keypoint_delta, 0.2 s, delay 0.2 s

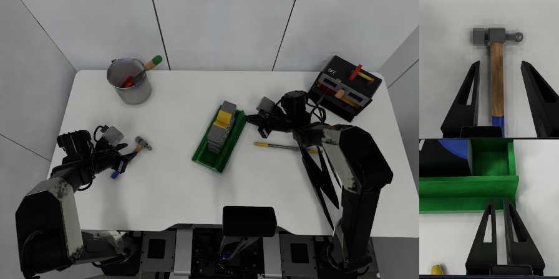R 123 791 411, -76 52 39, 46 -1 89, 11. L -271 768 290, 43 71 56, 79 0 -61, 43. Camera 824, -2 92 39, 100 2 0

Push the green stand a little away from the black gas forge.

R496502502503501502498502494 L500500500504500497496500503
